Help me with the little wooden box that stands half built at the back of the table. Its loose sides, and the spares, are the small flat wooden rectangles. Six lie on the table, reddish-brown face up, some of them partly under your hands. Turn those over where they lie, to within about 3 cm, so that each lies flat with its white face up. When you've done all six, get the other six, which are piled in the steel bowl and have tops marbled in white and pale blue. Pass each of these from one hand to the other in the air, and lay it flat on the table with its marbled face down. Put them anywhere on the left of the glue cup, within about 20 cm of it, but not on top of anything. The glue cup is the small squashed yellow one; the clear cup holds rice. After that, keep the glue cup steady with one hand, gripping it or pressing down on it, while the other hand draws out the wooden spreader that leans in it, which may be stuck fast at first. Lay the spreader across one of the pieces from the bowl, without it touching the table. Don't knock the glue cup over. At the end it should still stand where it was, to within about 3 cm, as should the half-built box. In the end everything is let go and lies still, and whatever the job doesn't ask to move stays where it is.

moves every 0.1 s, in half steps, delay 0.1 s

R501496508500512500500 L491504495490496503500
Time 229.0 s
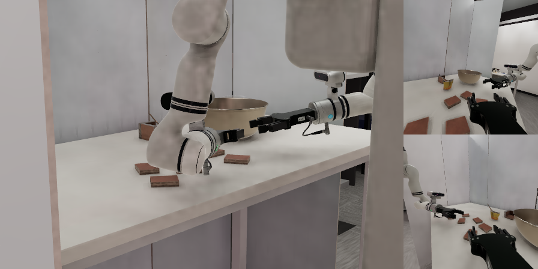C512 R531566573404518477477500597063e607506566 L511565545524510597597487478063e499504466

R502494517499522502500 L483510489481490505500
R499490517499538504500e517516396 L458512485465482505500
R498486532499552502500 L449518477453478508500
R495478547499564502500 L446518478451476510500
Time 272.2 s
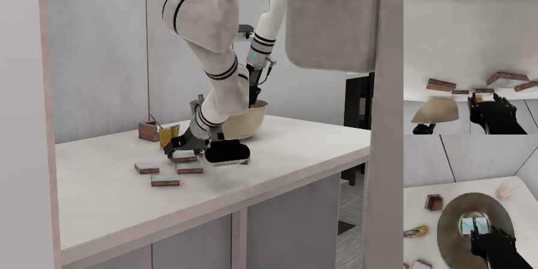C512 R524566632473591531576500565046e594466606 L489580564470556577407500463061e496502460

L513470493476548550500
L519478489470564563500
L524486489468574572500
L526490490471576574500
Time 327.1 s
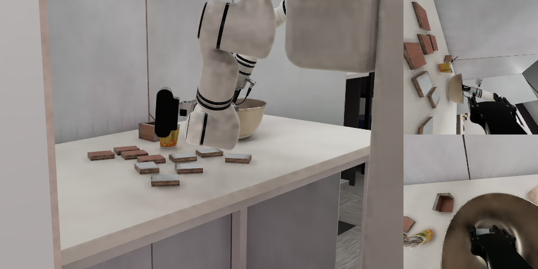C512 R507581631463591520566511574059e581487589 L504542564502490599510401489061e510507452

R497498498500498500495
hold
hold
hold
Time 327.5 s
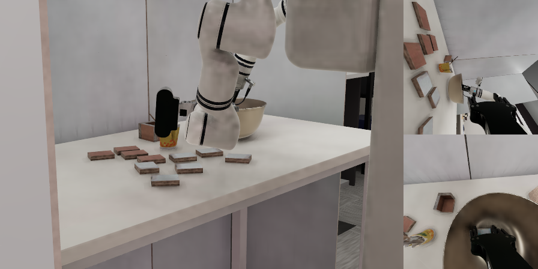C512 R506581631463591520566510575053e580487589 L504542564502490599510401489061e510507452

hold
R498500499500500500494
R498502499500500500494
R498502499500500500488
R497500498500500500488
R497498498500500500488
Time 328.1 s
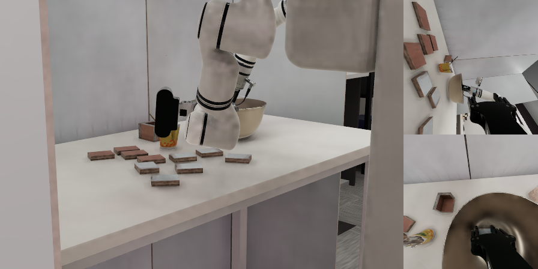C512 R506581631463591520566510575043e580487589 L504542564502490599510401489061e510507452

R498500499500500500488
R500488500499502502494
R500474500496502502494
R501436496476520514494
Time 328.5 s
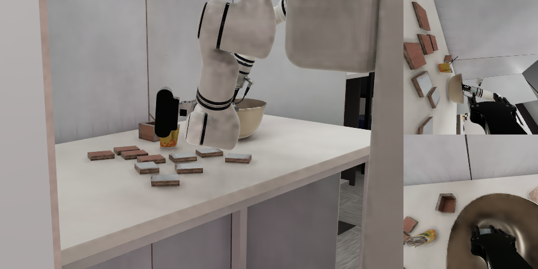C512 R506579630463591519566512574040e581487590 L504542564502490599510401489061e510507452

R503406487454538525504
R508398468439548525500
R509402443426552525500
R505420417420550520500
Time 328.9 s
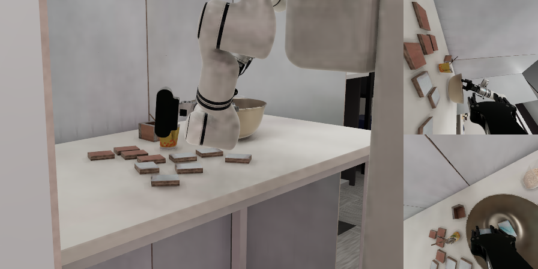C512 R505560623450586498578547542040e590486594 L504542564502490599510401489061e510507452

R506440403418548514500
R503460390420540508500e515536471
R501474386419536505500e508542461
R500490385420530498500
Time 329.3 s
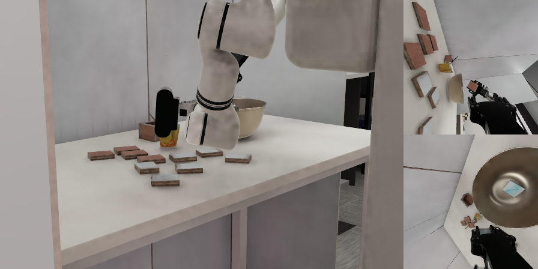C512 R505548604436571470577561480040e595490592 L504542564502490599510401489061e510507452

R498494393424524496500
R498498406434520493500
R500502416439516493500
R500502433451510494500
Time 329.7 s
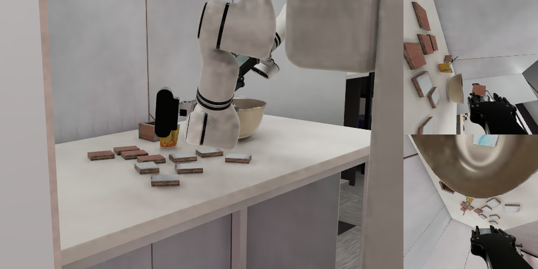C512 R505547581431550448571533437040e595496585 L504542564502490599510401489061e510507452

R500504446459508493500
R497500465474504494500
R499498479485502496500
R498496493493502499500
